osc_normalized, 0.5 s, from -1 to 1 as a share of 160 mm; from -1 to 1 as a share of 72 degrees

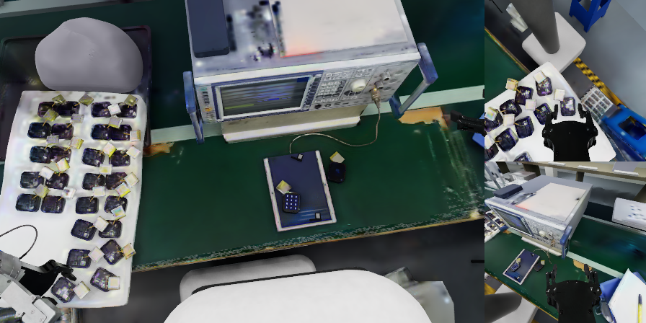R 362 -424 273, 74 32 -59, 42 -91 3, 70. L 186 406 33, -23 -25 -94, -73 68 0, 52. Camera 117 28 861, 33 -5 -94, -15 -99 0

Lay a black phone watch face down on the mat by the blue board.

[0.000, 0.000, 0.000, 0.000, 0.000, 0.000, -1.00, 0.000, 0.002, -0.021, 0.000, 0.003, 0.000, 0.19]
